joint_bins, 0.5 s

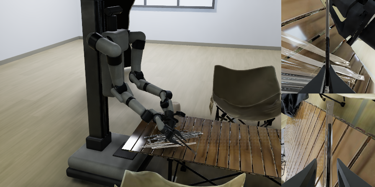R joints 18 -19 27 -99 36 31 -3, 564 -250 66, 89 -4 -46, -43 -45 -78, 29. L joints 11 -5 -26 -89 7 49 -23, 459 -156 63, 26 -77 -59, -52 -62 58, 4. Torso joints 400. Base. Camera 868 -1673 875, -34 88 -34, 93 36 0

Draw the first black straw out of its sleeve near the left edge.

128 128 128 128 128 128 128 0 124 123 129 137 126 125 127 2 128 128 128 128
